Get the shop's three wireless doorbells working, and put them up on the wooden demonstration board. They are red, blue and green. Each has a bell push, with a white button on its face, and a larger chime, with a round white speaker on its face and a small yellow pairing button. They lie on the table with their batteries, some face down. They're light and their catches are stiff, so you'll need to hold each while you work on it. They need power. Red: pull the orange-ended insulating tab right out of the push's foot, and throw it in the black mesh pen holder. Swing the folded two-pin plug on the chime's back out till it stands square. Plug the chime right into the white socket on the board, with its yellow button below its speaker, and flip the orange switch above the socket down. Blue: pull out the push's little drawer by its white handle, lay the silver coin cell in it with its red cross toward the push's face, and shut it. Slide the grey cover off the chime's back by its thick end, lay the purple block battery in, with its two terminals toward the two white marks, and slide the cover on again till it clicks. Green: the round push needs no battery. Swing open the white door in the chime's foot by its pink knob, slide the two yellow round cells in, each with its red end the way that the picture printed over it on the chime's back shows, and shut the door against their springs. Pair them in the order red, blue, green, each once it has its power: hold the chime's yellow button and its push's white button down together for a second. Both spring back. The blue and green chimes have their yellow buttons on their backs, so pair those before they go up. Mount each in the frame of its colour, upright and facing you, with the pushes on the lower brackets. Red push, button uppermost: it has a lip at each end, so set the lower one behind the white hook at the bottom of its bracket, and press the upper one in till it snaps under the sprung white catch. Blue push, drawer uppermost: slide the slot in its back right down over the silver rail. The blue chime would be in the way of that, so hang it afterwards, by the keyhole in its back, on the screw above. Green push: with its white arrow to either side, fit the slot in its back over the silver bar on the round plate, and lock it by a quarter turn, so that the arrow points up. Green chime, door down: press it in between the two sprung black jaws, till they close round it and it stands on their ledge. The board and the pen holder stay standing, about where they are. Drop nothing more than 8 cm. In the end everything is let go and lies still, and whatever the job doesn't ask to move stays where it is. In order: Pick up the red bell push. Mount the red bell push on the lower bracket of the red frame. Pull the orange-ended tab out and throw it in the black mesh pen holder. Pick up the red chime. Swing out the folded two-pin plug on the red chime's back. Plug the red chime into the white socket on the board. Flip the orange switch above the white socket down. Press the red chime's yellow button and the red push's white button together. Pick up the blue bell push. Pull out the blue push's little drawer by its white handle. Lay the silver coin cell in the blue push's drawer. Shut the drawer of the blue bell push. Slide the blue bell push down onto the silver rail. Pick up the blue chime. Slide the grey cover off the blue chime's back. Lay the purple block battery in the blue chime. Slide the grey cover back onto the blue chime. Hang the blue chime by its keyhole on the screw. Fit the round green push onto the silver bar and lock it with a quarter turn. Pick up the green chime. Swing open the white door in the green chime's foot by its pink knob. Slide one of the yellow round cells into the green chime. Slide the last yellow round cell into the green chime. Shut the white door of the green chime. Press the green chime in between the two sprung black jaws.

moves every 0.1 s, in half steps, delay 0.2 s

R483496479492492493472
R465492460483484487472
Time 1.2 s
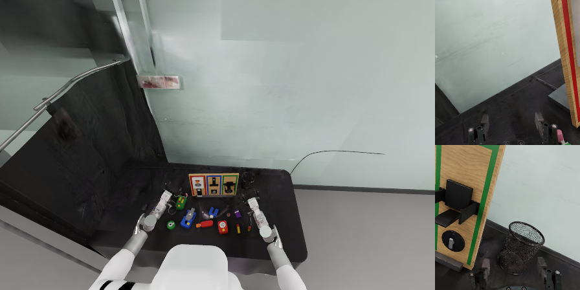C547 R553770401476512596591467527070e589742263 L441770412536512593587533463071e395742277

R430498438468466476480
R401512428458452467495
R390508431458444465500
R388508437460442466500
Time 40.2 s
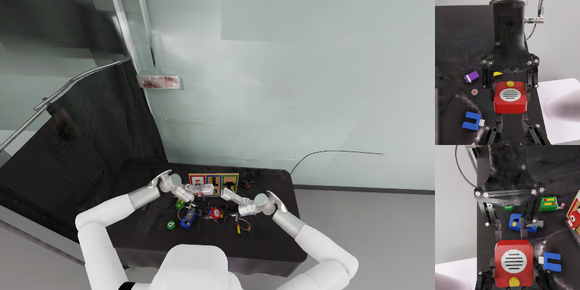C547 R506744353421561508518511598050e611693290 L497740356566573483485490402021e389689321

R482476493502496506490 L504506498
R484478495502496506490 L504506500
R484478493502496506490 L504506498
R484478493500496506490 L504506498
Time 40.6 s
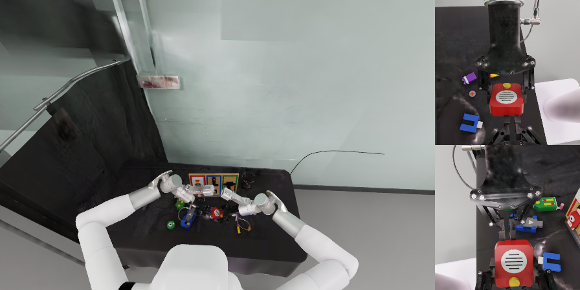C547 R506744353421561508518511598050e611693290 L498740355566573482484490402007e389689321

R484478493503496510490 L504506498500500496500
R484478493503496516490 L504506498497500490500
R484480493504498526490 L502508498495498480500
R484482493506500532490 L502510498494496474500
R486486493506500540490 L502514498494494466500
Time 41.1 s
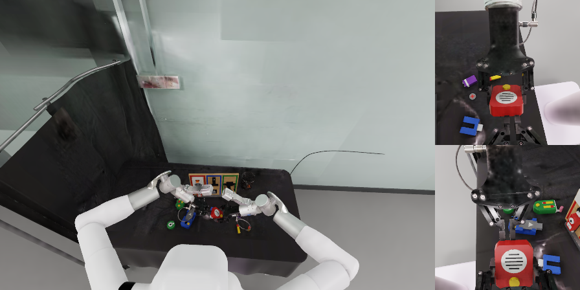C547 R506744353418557509518510598050e611694289 L498739355570569481483490402007e388691320

R486486493507500546490 L500518500492494462500
R488490493507502550490 L498522498489494459500
R490492493507504552490 L496524498489492457500
R492500497505504550490 L498524494489494459500
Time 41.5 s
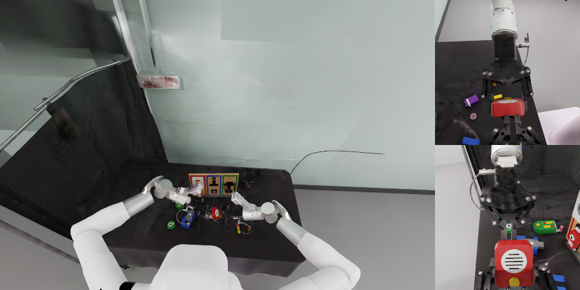C547 R505743353406533512516510598050e612699285 L499738355586548481483492402007e383698314

R492506497505504546490 L500524494489494459500
R502522500502506536490 L500512498490494461500
R502522500502506534490 L500510498490496465500
R502518502502504526490 L500508500494496472500
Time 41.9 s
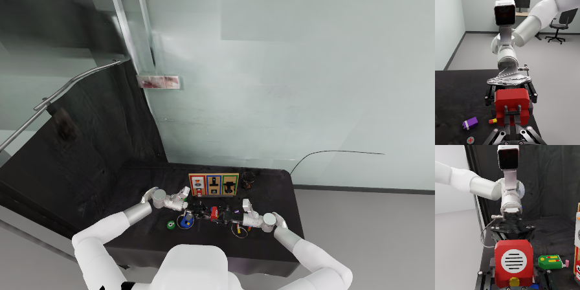C547 R502740352401497515515509598050e609708285 L499740354597518482484491402007e383707309

R500518502501502518490 L502508502495496478500e515538489
R502512504500502508490 L500504502497498488500
R502512502
R504508502 L500498502500500500527
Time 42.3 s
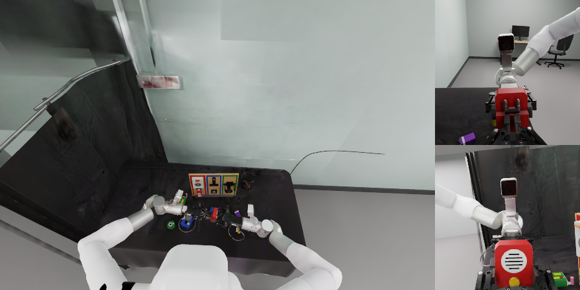C547 R502741352404478517515510598050e605715286 L499742354599499484484491402007e385714308

R504508502 L500498502500500500527
R504508502 L500498500500500500519
R502506502 L502498498500500500505
R502504502
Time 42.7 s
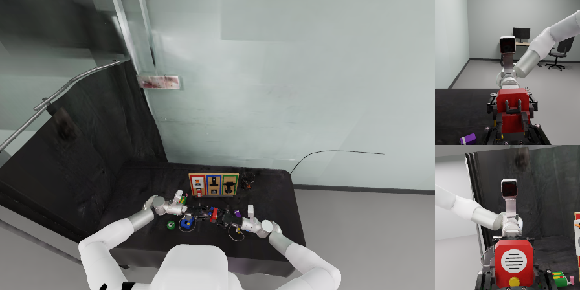C547 R502742352404478517515510598050e605716286 L499742355599499484484490402031e385715307

hold
hold
L490500501
L480500503
L464502508
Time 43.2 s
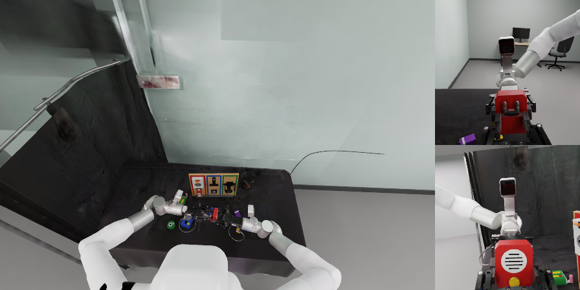C547 R502743352404479517515510598050e605716286 L499742354599498484484490402033e385715307

L455502513
L467504512
L487504509
L496502504
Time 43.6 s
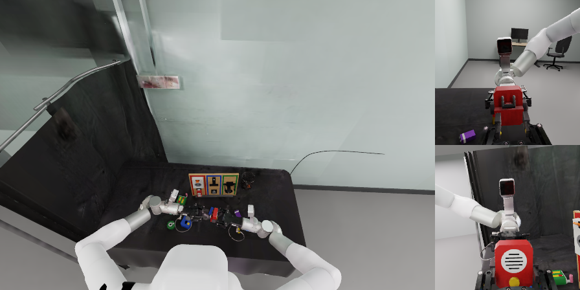C547 R502743352404479517515510598050e605716286 L493741355599498483483490402033e383714306

L496502504
L496502504
L496502504
L496500502
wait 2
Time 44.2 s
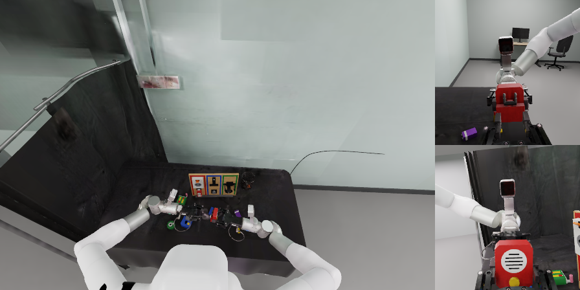C547 R502743352404479517515510598050e605716286 L492742355599498484484490402033e383713305

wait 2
R500498500497498482490 L486484503501502514500
R500496500494496464490 L472468506504504528500
R504482502492494442490 L483460511511504551500
R504478500491492426490 L502468508514506571500
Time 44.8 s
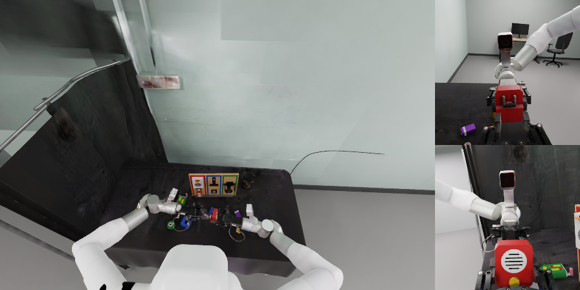C547 R502744352402488517515512598050e607712285 L490741355598505483483489402033e382711306

R506468504493490424490 L520474501513508553500
R502468504493490426490 L528486498510506529500
R500470506499494448490 L520502495503502514500
R496472504502494470490 L510498497
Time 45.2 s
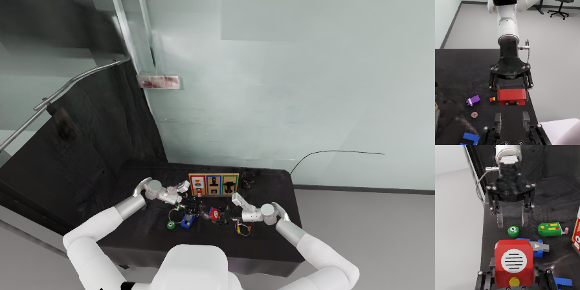C547 R504743351409540509516514598050e612698286 L491736357588543481485489402033e379699309

R498490502499498486490
R496494500
hold
hold
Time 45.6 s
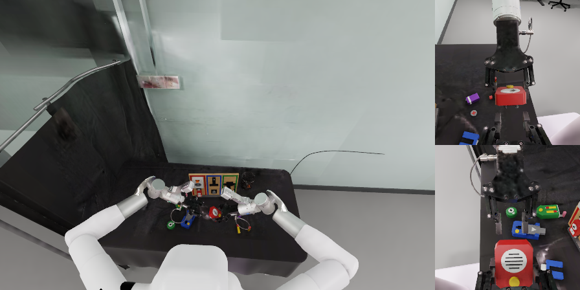C547 R504740352418557507516511598050e611693290 L492736356587546481484489402033e380698311

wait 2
L522512495
L539524490498502500500
L535522486
L518514495
L504506502500500500475
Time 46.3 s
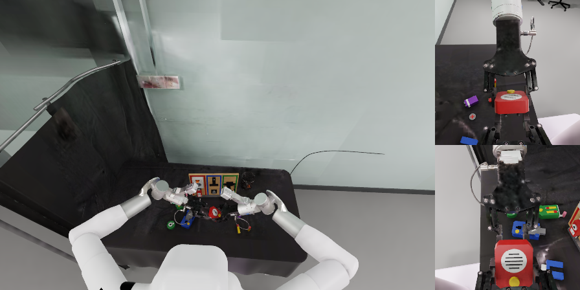C547 R504740352418557507516511598050e611693290 L497739355587546480484489402033e382699312

L500504500500500500475
L500502500500500500483
L500502500500500500486
L500502500500500500486
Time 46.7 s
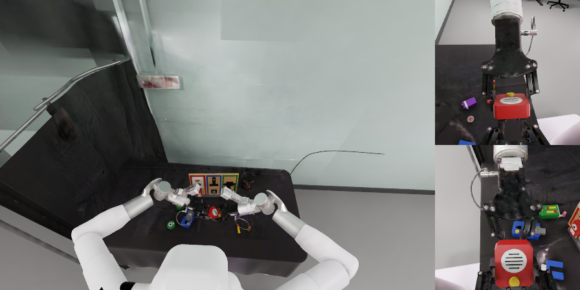C547 R504740352418558507516511598050e611693290 L499740355587546480483489402024e383700313

L500502500500500500486
R500500502502500504490 L500500500500498496490
R500500502502500508490 L498500502500498492490
R498502500503502518490 L498502500497496484490
R498502500503502524490 L498502500497496476490
R500506498504504532490 L500504498494496468490
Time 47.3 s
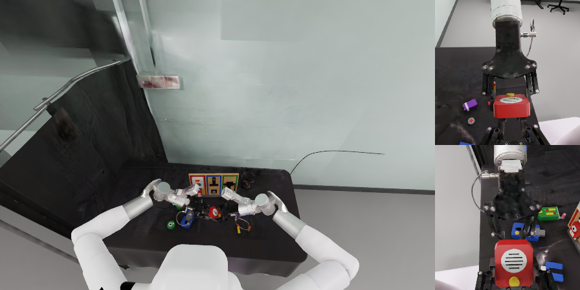C547 R504740352416554508516510598050e611694289 L499739355589542481484490402024e383702312

R500506498504504538490 L500504498494496464490
R500510496502504540490 L500508496492496460490
R498510496503504542490 L502510496491496458490
R498512496504504540490 L502512496492496460490
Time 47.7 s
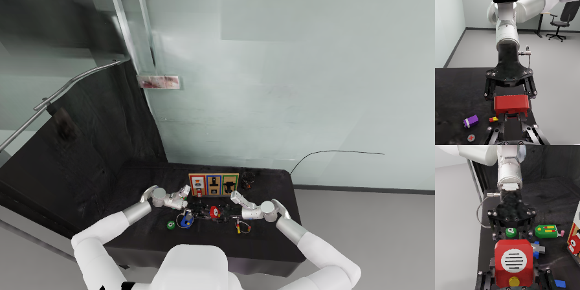C547 R503740353406533512515510598050e612698285 L498739355596520483484491402024e382707309

R498512496504504540490 L502512496492496460490
R498510496502504538490 L502510496492496464490
R496512496502504534490 L502512496492496468490
R496510496504504526490 L500510498495498476490
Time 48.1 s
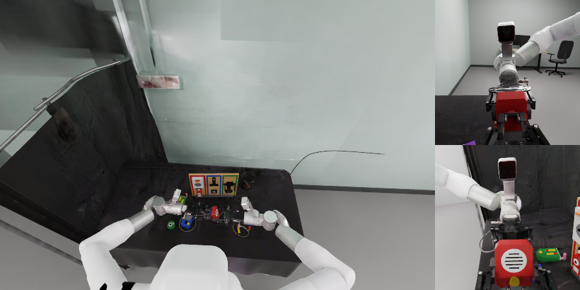C547 R503741352401504515515510598050e611705284 L499739355598490485484490402024e386717307

R498508498503502518490 L502508498497498482490
R498500500501500510490 L502502500497498490490
hold
L500498500500500498514
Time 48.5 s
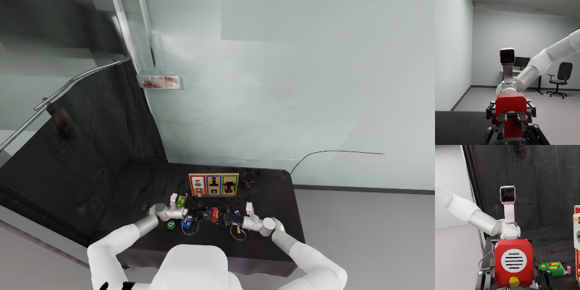C547 R503742352402488517516511598050e608711285 L499741355596475488484490402024e391723306

L500500500500500498511
L500500500500500500509
hold
L502498498
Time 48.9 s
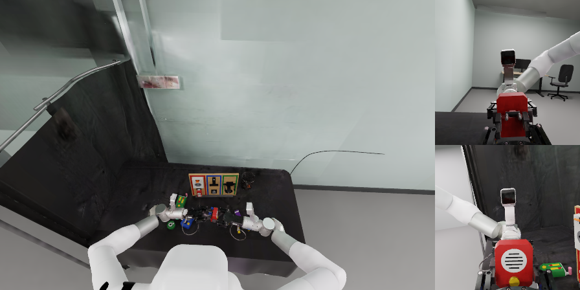C547 R503742352402487517515511598050e607712285 L498741355596474488485489402032e391724305

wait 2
L492500498
L482504499
L468508504
L455512513
L467510512
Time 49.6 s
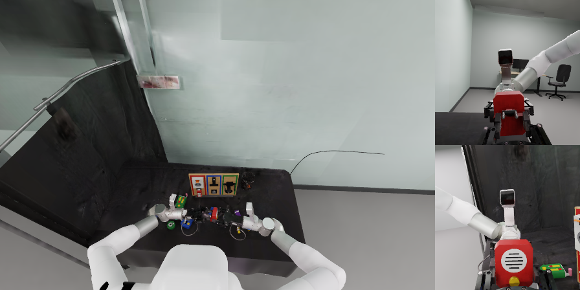C547 R502742352402486517515511598050e607712285 L497741354595473487483489402033e391724305

L485504509
L494500504
L496500504
L496500504
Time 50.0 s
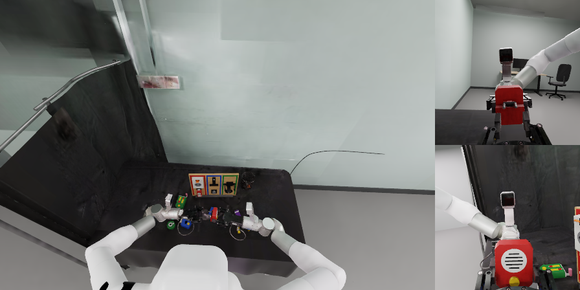C547 R502742352402486517515511598050e607712285 L492742355596474487484489402033e390723304

L496500504
L496500504
L498500504
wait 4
R489506515504518502490 L487488519500492506466
R478512529506536504490 L474476538499484512466
R462520538506552506490 L464464572498468526478
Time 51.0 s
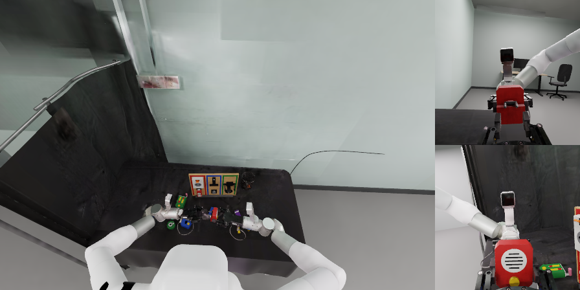C547 R502742353403486520518510598050e607713285 L492742356596474489486489402028e389722304

R470514526504538506490 L477474552499476520500
R461514524504540506490 L476466558499472522500
R476512532504536502490 L488484539497480516500
R460512531504542504490 L480468559499472524500
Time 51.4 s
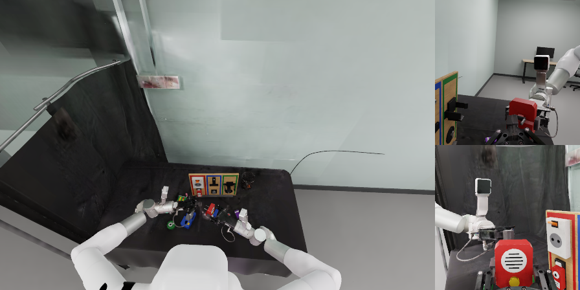C547 R497745361414482548548506588050e605718284 L487737368599488508506486401000e381715301

R476510532504536502490 L491486543497478518500
R458512535504548504490 L484466561499472522500
R458520565504572500490 L482474591494456536500
R438524568502582502490e336614508 L477454610497448542500
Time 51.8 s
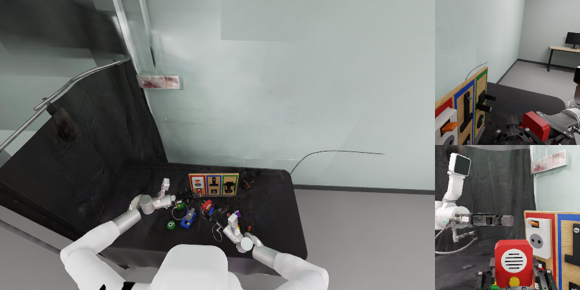C547 R492748369432480570571503570050e595728285 L483734380596503527527486405000e376708300

R438522570500578500490e308598510 L480458603497452542500
R442524574498574498490 L486464601496454540500
R460514561498550498490 L498478570500470526500e533504544
R471506544498528500490 L508490540501484514500e528512530
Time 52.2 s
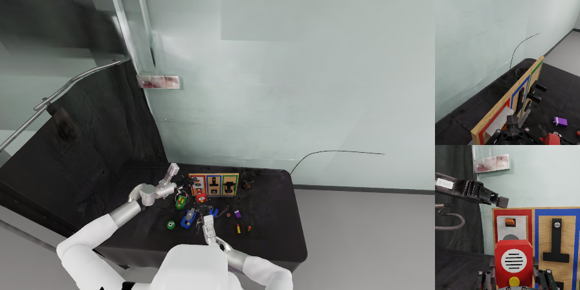C547 R483753384480479596598500521050e568744287 L477730402574533559563495423000e376703303

R496500528500514500490 L501506518498492508500
R497494512 L504502502
R500496504
R500496502
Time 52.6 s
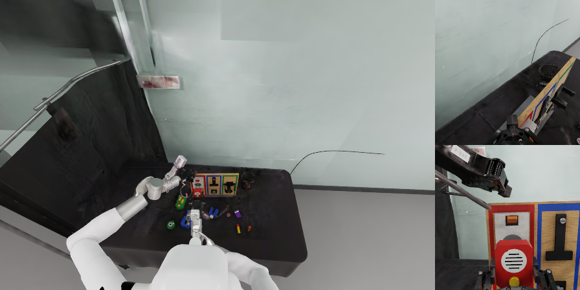C547 R478755391498481598600501503050e548747290 L477728410563540566572502431000e380703308

R500496502
R502496502
hold
hold
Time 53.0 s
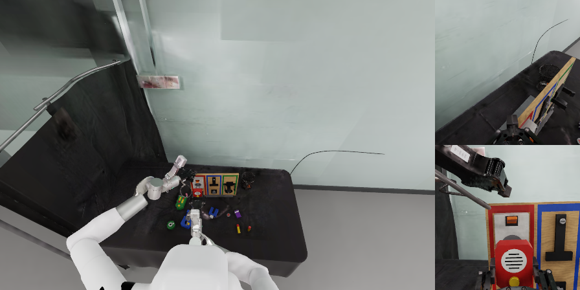C547 R478754391498480598600500502050e548747290 L477728410563540567572502431000e380703308

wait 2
R498498508 L502510500
R499498518 L502520500
R499500518 L502522500
R499500512 L502518500
R498502508 L502514500
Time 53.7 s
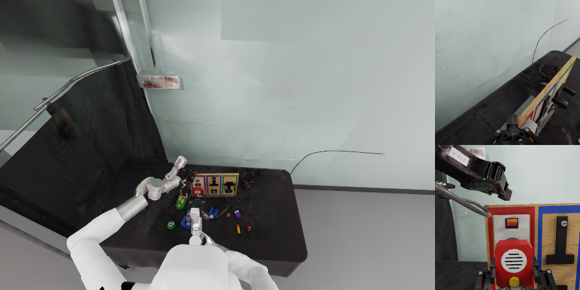C547 R478754394498480598600500502050e547746291 L477730410563540567572502431000e380704308

R499500510 L500514498
R499500512 L500512498
R499498516 L500510498
R501498512 L500508498
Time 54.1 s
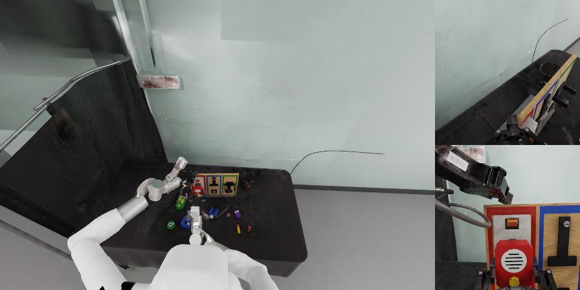C547 R478754395498480598600500502050e546746292 L477731410563539567572502431000e380704308

R501498510 L500508500
R499498514 L500510500
R499498512 L500508498
R500498506 L498508498
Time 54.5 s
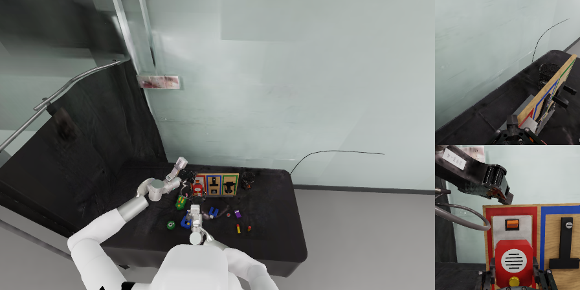C547 R478754398498480598600500502050e546745293 L477731410563539567572502431000e380704308

L498508498
L498508498
L498508498
L498506498
L498506498
L498506498
L498506498
L500506498
L498506498
L498506498
L498506498
L498506498
R500500502500500498514 L498506498
R500500502500500498511 L498506498
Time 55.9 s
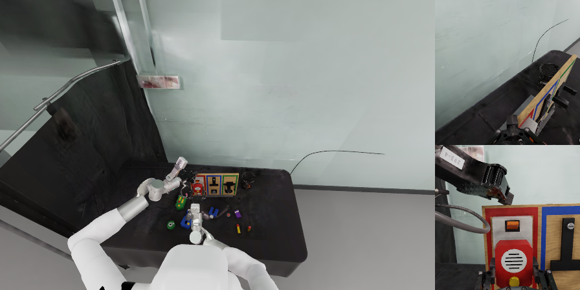C547 R478754398498480598600500502050e545745294 L477731410563539567572502431000e380704308

R500500502500500500508 L498506498
R500504498 L498506498
R500504498 L498506498
R500504498 L500506498
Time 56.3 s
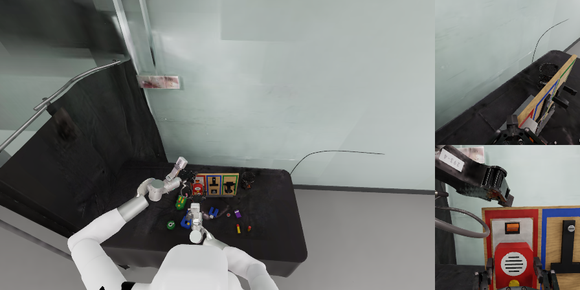C547 R478753399498480598600500502059e545745294 L477731410563539567572502431000e380704308

R499506486 L498500498
R501508476 L498492498
R500510462 L498478498
R499512452 L498464500
R498510466 L493458484508492496500
R497506486 L486454469513486491500
